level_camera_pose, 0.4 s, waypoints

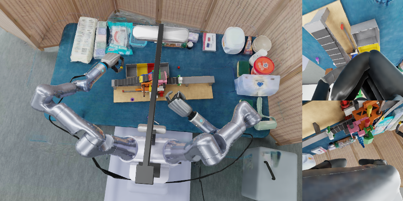R 122 1045 357, -14 52 84, -92 -39 8, 25, tips -11 100 117, -23 128 134, -28 81 85, -45 82 78, -63 85 73. L -170 1144 545, 53 83 -15, 28 0 96, 12, tips -6 95 114, 14 113 143, 16 84 79, 34 89 74, 51 87 66. Camera 1304, 0 96 29, 100 0 0
R530761339486552584408461508025t500500500i500500500m500500500r500500500l500500500 L457786386553583485528500596012t500500500i500500500m500500500r500500500l500500500

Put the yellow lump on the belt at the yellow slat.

R537758338482558579416449518032t500500499 L470782379559581494510500599000
